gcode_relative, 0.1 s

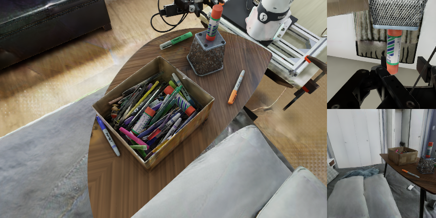R 405 -38 154, 43 89 14, -90 44 -1, 50. Camera 848 274 581, -30 -34 -89, -74 67 -1

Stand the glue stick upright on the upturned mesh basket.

G91 G1 X-0.4 Y-1.1 Z0.6 A0.2 B0.0 C0.0 S50.1
